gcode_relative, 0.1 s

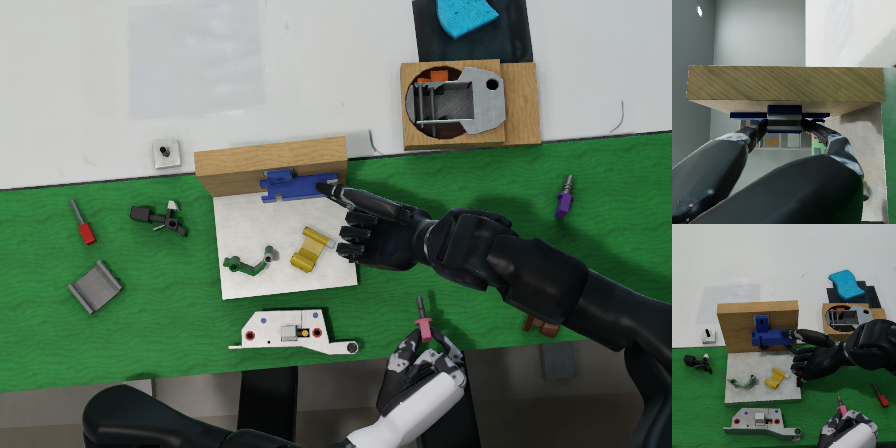R 495 26 98, 45 89 1, 1 1 -100, 28, tips 7 94 173, 8 142 187, -6 94 121, -25 98 124, -43 98 120. L 319 -86 92, 90 2 -44, 6 -100 7, 9, tips 4 121 161, 5 157 166, 14 113 108, 34 116 106, 51 119 104. Camera 306 23 1218, 13 -1 -99, -5 -100 0

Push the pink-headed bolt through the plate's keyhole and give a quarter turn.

T1 G91 G1 X0.0 Y0.0 Z0.0 A0.0 B0.0 C0.0 S0.0
T2 G91 G1 X1.7 Y13.6 Z5.4 A0.0 B0.0 C0.0 S0.0
